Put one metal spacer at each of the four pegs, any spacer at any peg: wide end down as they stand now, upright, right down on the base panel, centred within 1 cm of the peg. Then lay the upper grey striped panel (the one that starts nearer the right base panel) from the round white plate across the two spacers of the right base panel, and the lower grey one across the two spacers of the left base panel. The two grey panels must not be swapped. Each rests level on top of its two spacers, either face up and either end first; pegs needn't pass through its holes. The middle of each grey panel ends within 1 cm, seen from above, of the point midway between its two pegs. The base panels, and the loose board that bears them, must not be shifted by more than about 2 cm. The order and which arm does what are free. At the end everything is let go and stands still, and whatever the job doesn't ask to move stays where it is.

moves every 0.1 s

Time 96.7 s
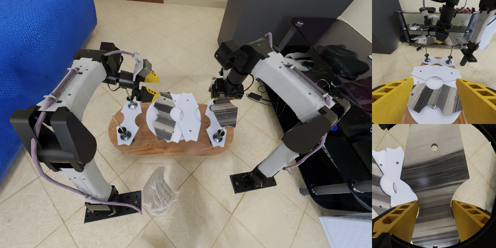C560 R552615353503597523600497499061 L484601350593536511512499401074

R511486500506499502490
R511486500506499502490
R511487500507499502490
R509485500507500502490
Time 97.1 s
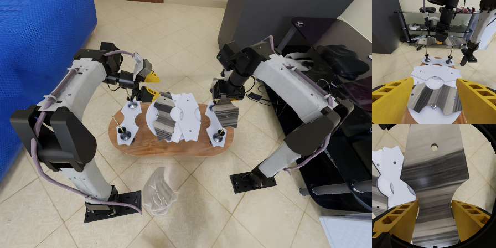C560 R554617353502597523600498500061 L484601350593536511512499401074

R509485499506500501490
R508486499506500501490
R508486499506500501490
R507485499505500501490
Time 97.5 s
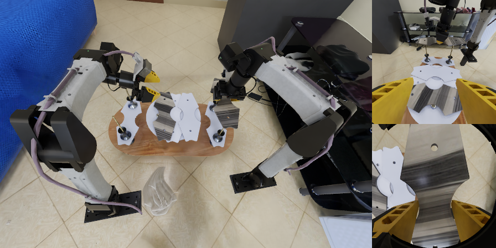C560 R554617353502597524600498500061 L484601350593536511512499401074

R507485500505500501490
R506485500505500501490
R505486499505500501490
R503489499504500501490
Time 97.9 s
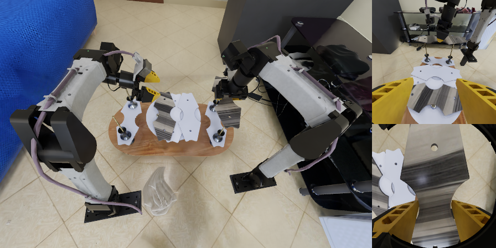C560 R555614353500596527600500500061 L484601350593536511512499401074

R503494501
R502499502
R501500502
hold
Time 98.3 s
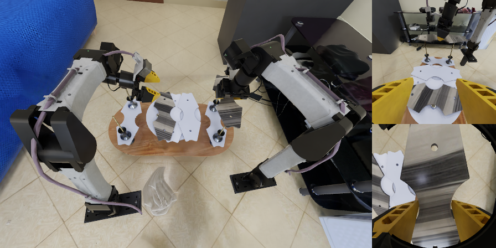C560 R556613353500596528600500500061 L484601350593536511512499401074

hold
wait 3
R500502502
R501503502
R503506503501501500490
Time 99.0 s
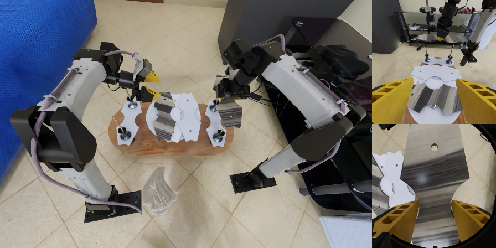C560 R556613353500596529600500500061 L484601350593536511512499401074

R505510504
R507512502
R506510500500501499490
R504506499
